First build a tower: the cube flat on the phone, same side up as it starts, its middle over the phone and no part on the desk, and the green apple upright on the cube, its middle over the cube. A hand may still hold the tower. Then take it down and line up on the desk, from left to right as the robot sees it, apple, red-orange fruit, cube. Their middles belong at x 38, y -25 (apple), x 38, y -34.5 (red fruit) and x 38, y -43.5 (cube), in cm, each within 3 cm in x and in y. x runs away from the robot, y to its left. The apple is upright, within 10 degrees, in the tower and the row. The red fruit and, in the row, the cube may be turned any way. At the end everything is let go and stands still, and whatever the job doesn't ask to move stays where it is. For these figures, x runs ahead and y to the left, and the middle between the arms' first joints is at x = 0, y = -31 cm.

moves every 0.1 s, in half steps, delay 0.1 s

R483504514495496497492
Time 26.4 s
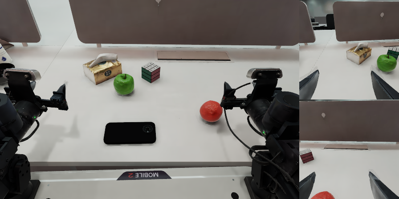C543 R572588363495506600600501505088 L428589362508505600600504492088

R467506527491492495492
R444500549487486491495
R428492565483482489500
R413492576476476485500
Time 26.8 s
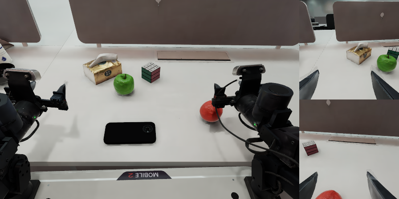C543 R564593369487520597599498514081 L428589362508505600600504492088

R406496581471472482500
R404506580466468479500
R405518574460464478500
R406522567457462479500
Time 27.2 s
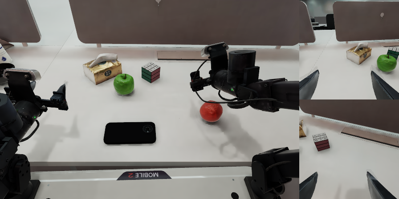C543 R547592385474542587594491533081 L428589362508505600600504492088

R405524566454462480500
R403528565454462480500
R401530565455462478500
R407532558459466480500
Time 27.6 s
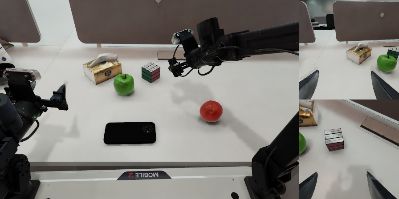C543 R529595402463568564583492556081 L428589362508505600600504492088

R414532553464470483500
R436530538474480488500
R453524524483486493500
R476512507490492497500
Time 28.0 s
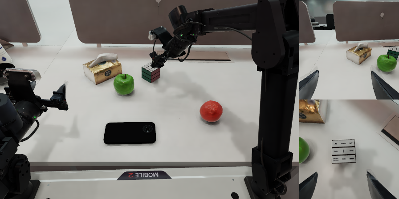C543 R514601414462582543573497569081 L428589362508505600600504492088

R488500498496496500500
R496496495
R495494497
R496496495
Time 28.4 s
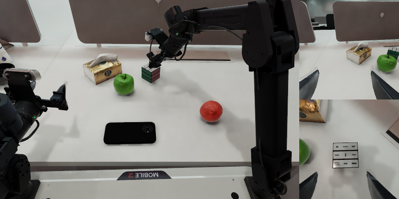C543 R512602415463584540571498570081 L428589362508505600600504492088

R496496495
R496496495
R496496495
R496496495
R497496496
R498496499
R498496499
R499496502
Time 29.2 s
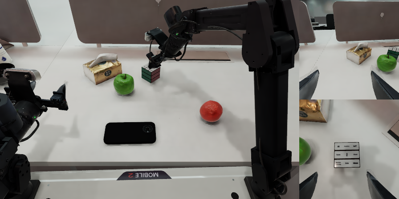C543 R512602414462584540571499570081 L428589362508505600600504492088

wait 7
R493520512500498500500
R488542526
R479564534501498498500
R473570538501498498500
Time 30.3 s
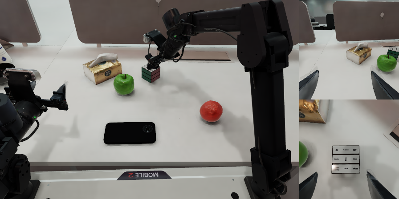C543 R510607417462584539570499571081 L428589362508505600600504492088

R471554532
R477540526
R489518517
R497506510
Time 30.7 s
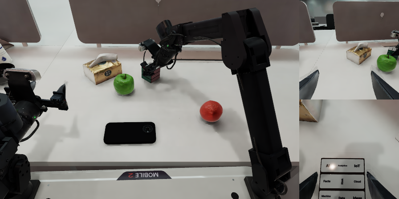C543 R506617422461584538569499572081 L428589362508505600600504492088

R500500504503502499465
R500500504503502499465
R500502504503502499478
R501502503500502500489
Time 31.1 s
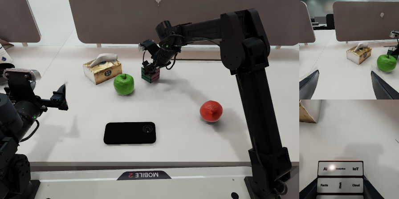C543 R505617422461584538569499572057 L428589362508505600600504492088

R500502504500502500489
R501502503501500498489
R501478503
R502456501500498500490
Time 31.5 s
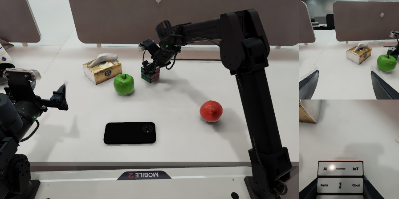C543 R505617422461584538569499572057 L428589362508505600600504492088

R499438468502490501490
R499428431502480501490
R490446392502468501490
R486472372502462501490
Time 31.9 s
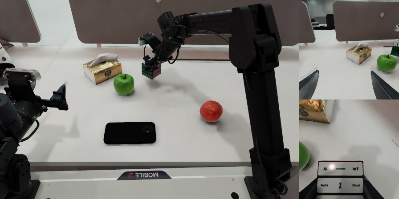C543 R506607414459584535563499578057 L428589362508505600600504492088

R486494363500458500490
R486492367503456504490
R479490372504456505490
R472492371504454505490
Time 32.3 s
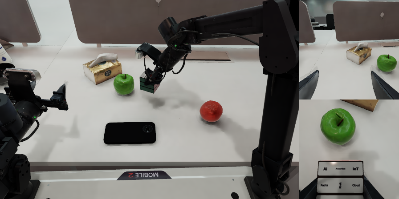C543 R504605388452585522541500591057 L428589362508505600600504492088

R461494372503456504490
R453494372503458504490
R446494382501462503490
R443496391501468503490
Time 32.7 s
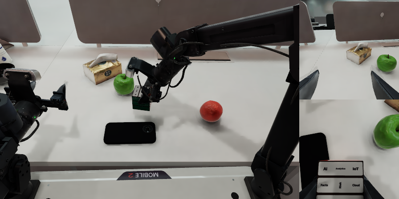C543 R496604364446584508514499599057 L428589362508505600600504492088

R451498419499478502490
R462498440499486502490
R479498475
R491500495
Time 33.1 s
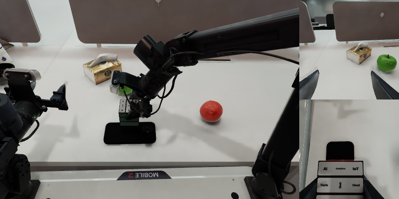C543 R488604349445584499498500600057 L428589362508505600600504492088

R498500504
R498500504
R498500504
R498500504
R498500504
R498500504
R498500504
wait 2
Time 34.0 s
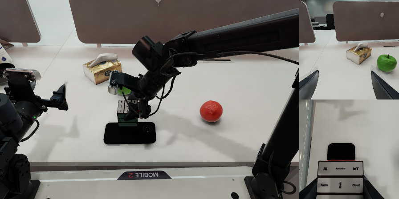C543 R487603349445583500498499600057 L428589362508505600600504492088

hold
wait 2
R492520489
R482538479
R483548481
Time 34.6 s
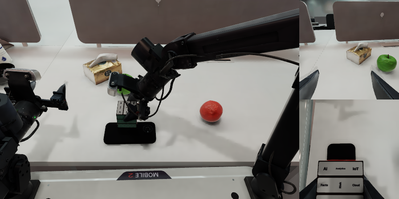C543 R486605348445583500498499600057 L428589362508505600600504492088

R490548493
R496536503
R496528503
R496512503
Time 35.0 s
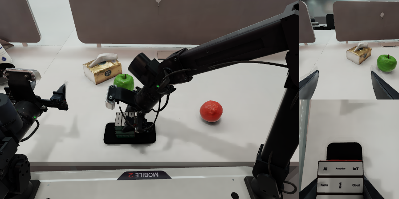C543 R485614346445584500499499600057 L428589362508505600600504492088

R497506501
R500502500502500501518
R500502500502500501518
R500500500500500500513
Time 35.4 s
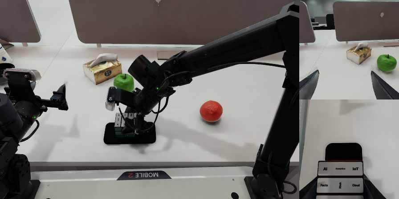C543 R484615346444583500499499600067 L428589362508505600600504492088

hold
R516478500
R531458501
R563432505499514497514 L518504512492504502500
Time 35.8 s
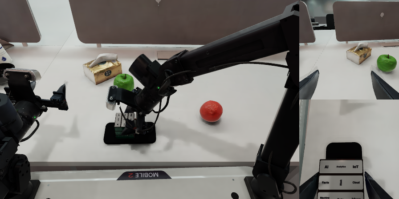C543 R486612346444583501499499600074 L428589362508505600600504492088

R587422504496526495514 L538506526481506506500
R612444508494546490508 L558498541470510509500
R628476513492560486500 L566492550462512511500
R628500515490568485500 L570496552454514514500
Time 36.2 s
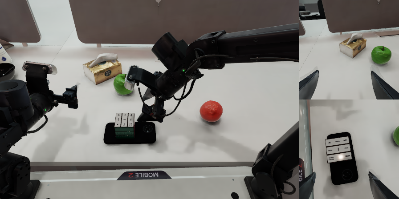C543 R502599348446583512519499598087 L437592367514525596598507484088

R620504518491570488500 L567506548449516513500
R614506517491570488500 L564516542447516514500
R614506517491570488500 L564518537444518515500
R618508517490570490500 L568520535442520514500
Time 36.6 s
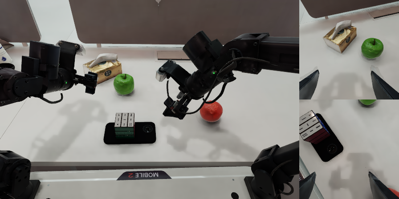C543 R524597350460587529559500581087 L450593377519556581595509472088

R621508516490570490500 L570520534440520513500
R625512513491566488500 L573526533441518516500
R629516513491562488500 L575526534442518514500
R607522508491546491500 L561528526456514510500
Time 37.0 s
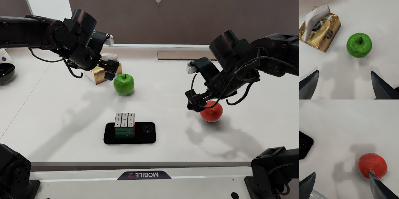C543 R546598353479590539588499548087 L465596387520582553590505458088

R582524504494528494500 L548526517468510508500
R542516498496512495500 L523514503484504505500
R514508496 L509504496493502501500
R504504497 L501496494
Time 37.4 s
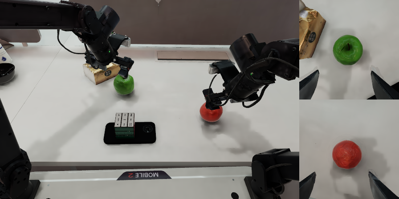C543 R559600354489591540595498530087 L473600391518591537588502452088

R504504497 L501496498
R504504497 L500496496
R504504497 L500498496
R504504497 L500498496
R504504497 L500498496
R502504496 L500498496
R502504496 L500498496
R502502496
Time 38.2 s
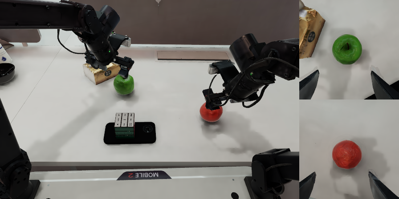C543 R559600354490591540595498530087 L473600390518591536588501452088

R504502497
R504502497
R502502496
R502502496
R502502496
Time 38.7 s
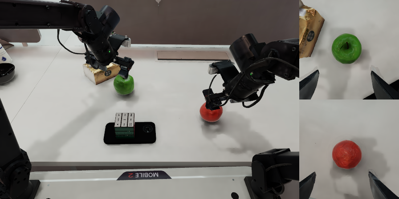C543 R559600354490591540595498531087 L473600390519592536588501452088

R504502497
R504502497
R502502496
R502502496
R502502496 L507514513
R504502497 L513530526
R504502497 L521558541
R502502496 L524574547
R502502496 L522572544
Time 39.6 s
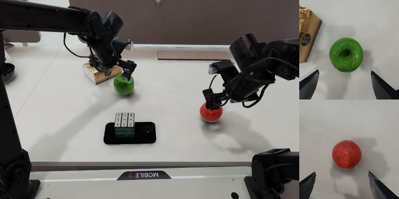C543 R559600354490591540595498530087 L475607394518592535588501452088

R502502496 L518564535
R504502497 L513548526
R504502497 L512540520
R502502496 L507524513
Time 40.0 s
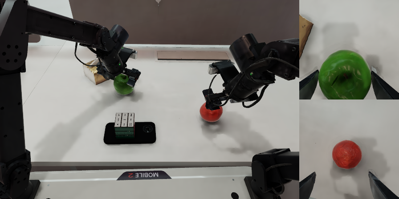C543 R559600354490591540595498531087 L478618400519592535588501452088

R502502496 L503512506
R502502496 L503504504502502501478
R502502496 L502504501502502501478
R502502496 L501504503500502500485
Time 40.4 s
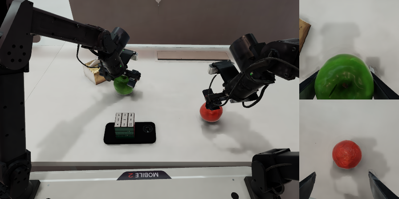C543 R559600354490591540595498531087 L478620401519592536588501453081

R504502497 L501506503500500500486
R504502497 L502506501500502500486
L502482501
L503458499
L504432468502512501490
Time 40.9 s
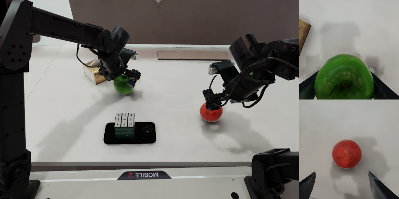C543 R559601354490591539595498531087 L478618401519592535588500452080

L506418435502520501490
L513434398500528500490
L514460373499532502490
L513474364498534504490
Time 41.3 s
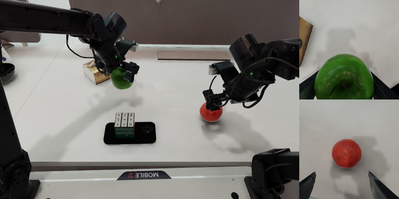C543 R559601354490592539595497531087 L479604387523591534582501443080

L514472366499534502490
L512474374500532500490
L510476380500528500490
L508484406499520502490
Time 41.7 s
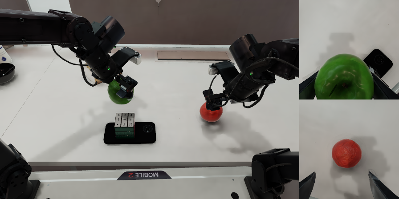C543 R559601354490592539595497531087 L482598362530591529568501427080

L504488429499512502490
L499498465
L497502489
L497506501
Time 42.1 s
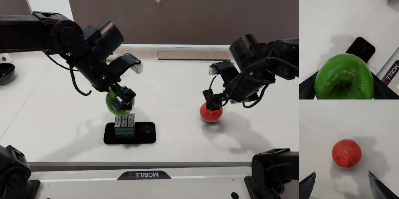C543 R559601354490592539595497531087 L483595350533591525562500421080

L499506502
L499504502
hold
hold
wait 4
